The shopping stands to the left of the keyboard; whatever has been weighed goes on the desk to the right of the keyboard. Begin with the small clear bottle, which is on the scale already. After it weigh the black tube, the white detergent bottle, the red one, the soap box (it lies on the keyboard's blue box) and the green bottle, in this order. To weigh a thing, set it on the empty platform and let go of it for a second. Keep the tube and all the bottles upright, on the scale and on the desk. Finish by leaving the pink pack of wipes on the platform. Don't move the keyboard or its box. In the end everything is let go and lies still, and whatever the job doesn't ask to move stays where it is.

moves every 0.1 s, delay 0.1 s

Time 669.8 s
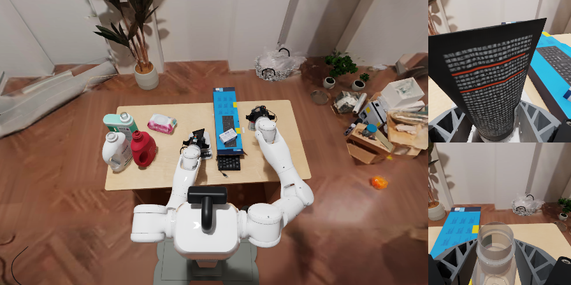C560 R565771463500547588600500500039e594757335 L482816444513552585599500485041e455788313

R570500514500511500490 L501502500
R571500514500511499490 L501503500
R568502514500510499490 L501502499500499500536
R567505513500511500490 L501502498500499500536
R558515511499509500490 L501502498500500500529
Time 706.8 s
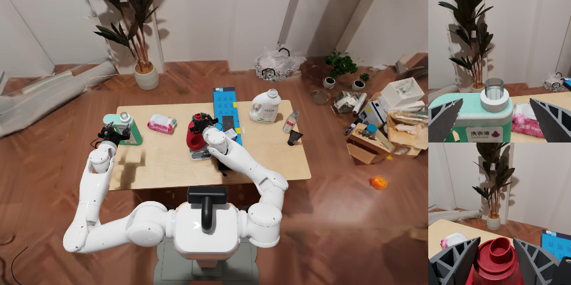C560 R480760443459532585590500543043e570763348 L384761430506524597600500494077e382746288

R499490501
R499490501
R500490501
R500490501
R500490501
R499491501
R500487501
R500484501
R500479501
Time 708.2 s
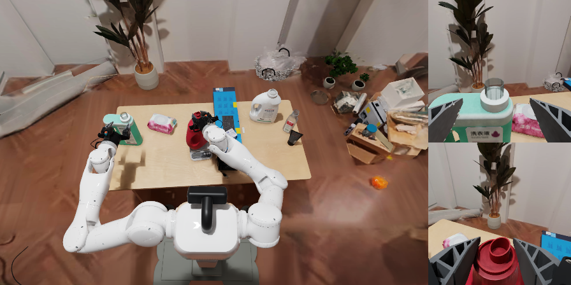C560 R480756443458533585590500544043e569762350 L384761430506524597600500494077e382746288

R500490501
R500490501
R501491502
R501494502
R501496501
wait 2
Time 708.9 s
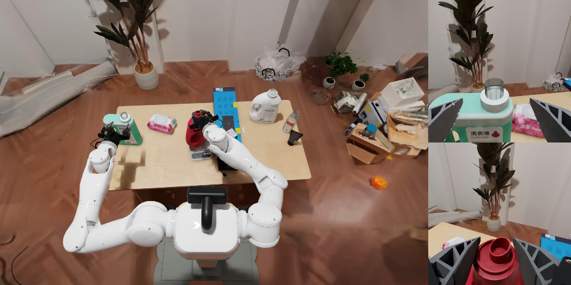C560 R480754443458531585590500544043e569762350 L384761430506524597600500494077e382746288

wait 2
R501499500
R502498501
R506494501500502500490
R509492502
R514491503500503499490
R517490503499504500490
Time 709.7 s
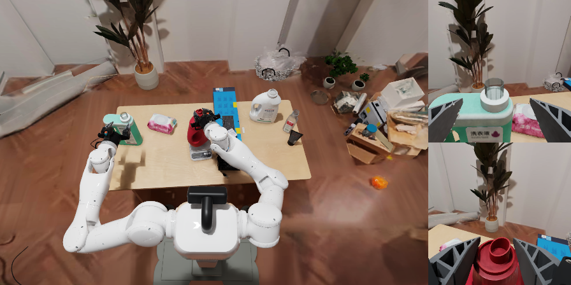C560 R483751444461531586591500542043e570761350 L384761430506524597600500494077e382746288

R524490505500505500490
R527490506500506500490e514492500
R534493507500508499490e515492499
R536492508500508499490
R544494509500509500490
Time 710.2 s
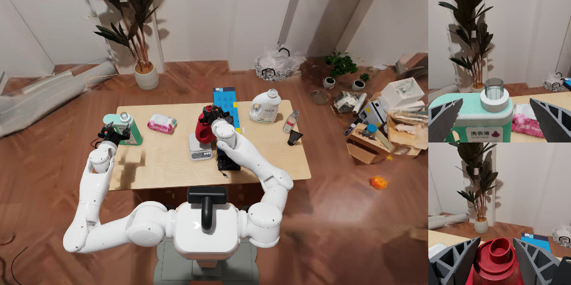C560 R497746447470531590595500531043e575759349 L384761430506524597600500494077e382746288

R551498510500511499490
R556503512499513499490
R556504512499512500490
R555504511499512500490
R556504512499512499490
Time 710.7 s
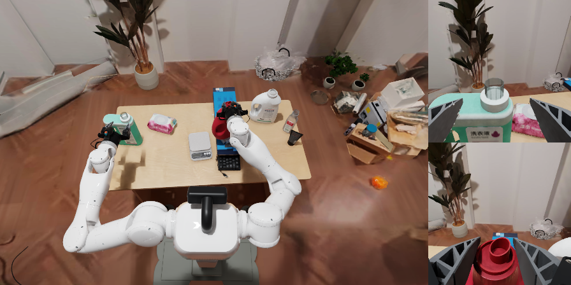C560 R523743452489531595599500512043e583758345 L384761430506524597600500494077e382746288

R558504513499513499490
R559505512499513499490
R558505512499513500490
R558506512499513500490
R556508511499512499490
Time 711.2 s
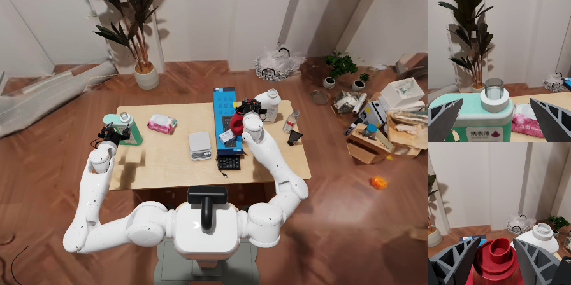C560 R551743457509531595599501490043e589756341 L384761430506524597600500494077e382746288

R554512510499512499490
R550517509499511499490
R545521508498510499490
R540526507498509499490
R537529506499508499490
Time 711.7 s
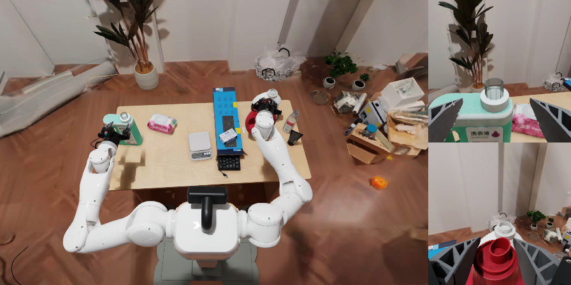C560 R574749462527531591596501472043e592756338 L384761430506524597600500494077e382746288

R529532504499506499490
R524534503498505498490
R517532502498503498490
R515529501498503498490e497510494
R510523500e496509495
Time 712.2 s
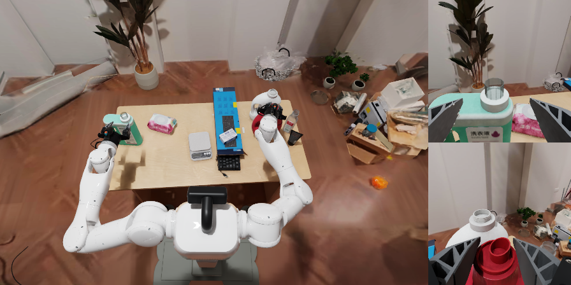C560 R585763464534531589593501464043e592758336 L384761430506524597600500494077e382746288

R508519499
R506512499
R505509499
R504508499
R504507499
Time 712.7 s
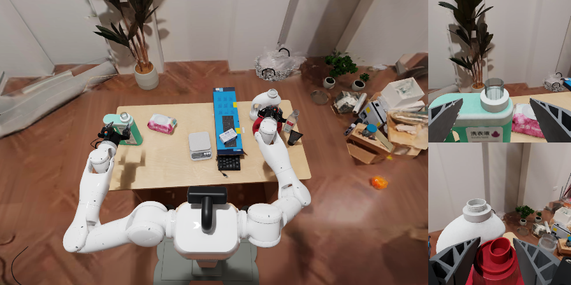C560 R587768464535531588593501463043e591760335 L384761430506524597600500494077e382746288

R503507499
R504507499
R503506498499501499536
R503505497499501499536
R502511496497500499529
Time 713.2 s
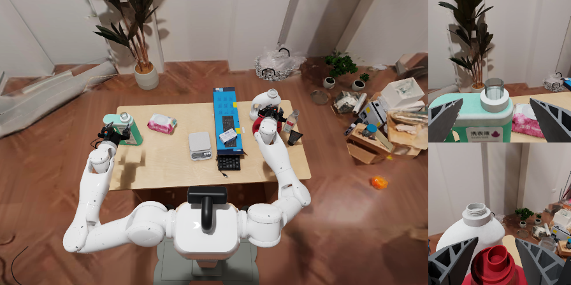C560 R587765465536528589592502462059e591760335 L384761430506524597600500494077e382746288

R501525495494499499509
R501526495494499499500
R501526495494500499500
R501525495494500499500
R501518497496500499500
